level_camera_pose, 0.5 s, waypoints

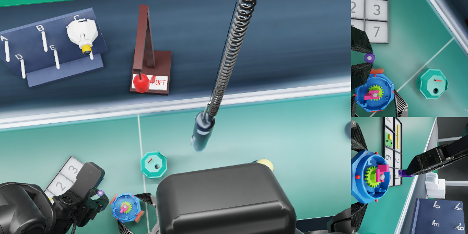R -146 1171 82, -80 26 54, 56 -1 83, 80. L -210 1108 108, 19 94 30, 82 1 -57, 17. Camera 1217, 0 96 29, 100 0 0
R463793270420526554556499583080 L448777277519594530582501443017

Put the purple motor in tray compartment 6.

R463793270420526554555499583066 L433783276518594528583501444009
